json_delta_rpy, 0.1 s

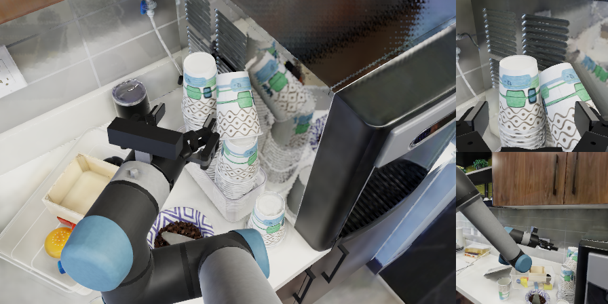R 542 -194 356, 61 -75 -26, -78 -63 0, 74. Camera 145 -5 895, 46 -32 -83, -57 -82 0

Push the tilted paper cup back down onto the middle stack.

{"arm": {"position": {"x": -0.6, "y": 1.3, "z": -2.7}, "rotation": {"roll": 0.0, "pitch": 0.0, "yaw": -1.2}}}
